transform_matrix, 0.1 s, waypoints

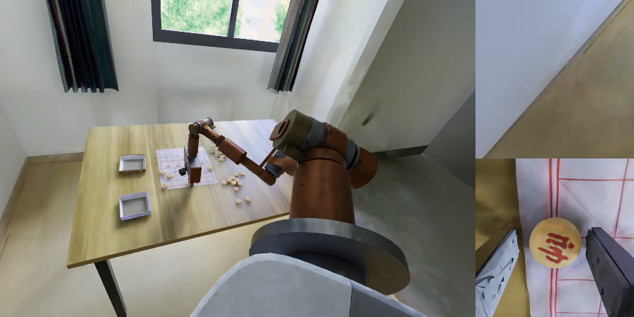R 571 -669 19, -1 0 -100, 75 -67 -1, 33. L 611 472 -73, 65 2 -76, 2 -100 -1, 84. Base. Head -62 45. Camera 140 -46 778, 27 -74 -61, -87 -46 17
right matrix: 0.666 0.746 -0.006 0.571 0.746 -0.666 0.005 -0.669 -0.001 -0.008 -1.000 0.019; gripper: 0.033
left matrix: 0.763 0.016 0.646 0.611 0.007 -1.000 0.017 0.472 0.646 -0.008 -0.763 -0.073; gripper: 0.084
base: 0.000 0.000 0.000
head: -1.077 0.785

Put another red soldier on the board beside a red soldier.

right matrix: 0.663 0.748 0.005 0.571 0.748 -0.663 -0.001 -0.671 0.003 0.004 -1.000 0.038; gripper: 0.032
left matrix: 0.763 0.017 0.646 0.611 0.008 -1.000 0.016 0.471 0.646 -0.007 -0.763 -0.073
head: -1.074 0.785
